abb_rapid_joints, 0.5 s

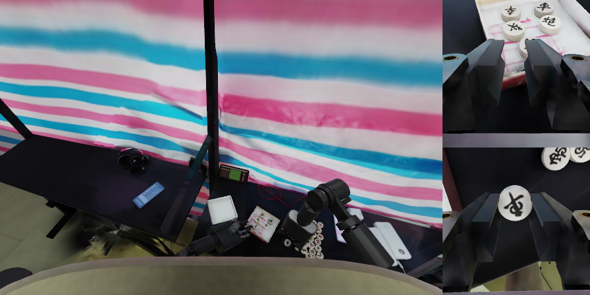R joints -77 77 67 -96 17 102 68, 396 -268 62, 0 0 -100, -69 -73 0, 23. L joints -86 -111 137 -53 28 9 -10, 472 -112 44, 50 -69 -53, -81 -59 0, 16. Torso joints 278. Base. Camera 116 0 883, 71 0 -70, 0 -100 0
T_ROB_R: MoveAbsJ [-77.0,76.8,66.5,-95.8,17.5,102.2,68.2], vmax, fine, tool0;
T_ROB_R: g_MoveTo 22.7;
T_ROB_L: MoveAbsJ [-85.5,-110.9,136.7,-52.8,28.2,8.8,-9.7], vmax, fine, tool0;
T_ROB_L: g_MoveTo 15.6;
Set_torso [277.9];
Set_base [0.0,0.0,0.0];

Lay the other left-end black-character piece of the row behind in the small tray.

T_ROB_R: MoveAbsJ [-67.0,90.6,63.5,-73.8,9.4,93.7,68.1], vmax, fine, tool0;
T_ROB_R: g_MoveTo 12.5;
T_ROB_L: MoveAbsJ [-85.7,-110.4,137.4,-53.2,27.5,9.6,-10.2], vmax, fine, tool0;
T_ROB_L: g_MoveTo 15.8;
Set_base [0.0,0.0,0.2];
